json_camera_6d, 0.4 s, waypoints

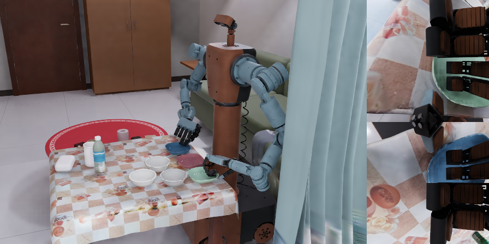R 12 133 2160, -25 88 40, 54 -22 81, 22, tips -73 -78 104, -72 -107 109, -50 -119 108, -14 -81 61, 5 -92 53. L 162 273 1781, -18 97 17, -86 -24 45, 23, tips -74 82 101, -71 112 107, -48 123 107, -12 82 61, 8 92 53. Camera 894, 0 -94 -34
{"right": {"position": [0.012, 0.133, 2.160], "rotation": [-0.804, -0.417, 0.424, 0.542, -0.219, 0.812], "gripper": 0.022, "thumb": [-0.073, -0.078, 0.104], "index": [-0.072, -0.107, 0.109], "middle": [-0.050, -0.119, 0.108], "ring": [-0.014, -0.081, 0.061], "little": [0.005, -0.092, 0.053]}, "left": {"position": [0.162, 0.273, 1.781], "rotation": [-0.481, 0.063, -0.875, -0.858, -0.241, 0.454], "gripper": 0.023, "thumb": [-0.074, 0.082, 0.101], "index": [-0.071, 0.112, 0.107], "middle": [-0.048, 0.123, 0.107], "ring": [-0.012, 0.082, 0.061], "little": [0.008, 0.092, 0.053]}}

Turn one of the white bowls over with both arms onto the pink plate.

{"right": {"position": [0.013, 0.109, 2.151], "rotation": [-0.801, -0.422, 0.425, 0.544, -0.215, 0.811], "gripper": 0.027, "thumb": [-0.073, -0.078, 0.103], "index": [-0.072, -0.106, 0.108], "middle": [-0.050, -0.119, 0.108], "ring": [-0.014, -0.081, 0.061], "little": [0.005, -0.092, 0.053]}, "left": {"position": [0.161, 0.261, 1.777], "rotation": [-0.478, 0.063, -0.876, -0.859, -0.242, 0.451], "gripper": 0.024, "thumb": [-0.074, 0.082, 0.101], "index": [-0.071, 0.112, 0.106], "middle": [-0.048, 0.123, 0.107], "ring": [-0.012, 0.082, 0.061], "little": [0.008, 0.092, 0.053]}}
